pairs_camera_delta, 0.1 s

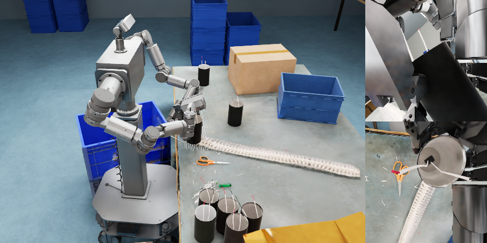R 56 -6 1952, 23 89 40, -72 43 -54, 65, tips -105 -29 156, -147 -114 142, -125 -135 147, -52 -80 42, -34 -101 42. L 69 31 1995, 78 32 -54, -62 35 -70, 75, tips -106 30 155, -151 134 141, -113 138 148, -47 83 40, -29 104 40. Camera 1325, 0 -83 -56

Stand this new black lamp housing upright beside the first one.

R: position x=+0 y=+0 z=+0 grip=-10 thumb thumb_x=+1 thumb_y=+0 thumb_z=+0 ring ring_x=+0 ring_y=+0 ring_z=+0 little little_x=+0 little_y=+0 little_z=+0 | L: position x=+0 y=+0 z=+0 rotation rx=+0.1 ry=+0.0 rz=+0.0 grip=-11 thumb thumb_x=-1 thumb_y=+1 thumb_z=+0 ring ring_x=+0 ring_y=+0 ring_z=+0 little little_x=+0 little_y=+0 little_z=-1
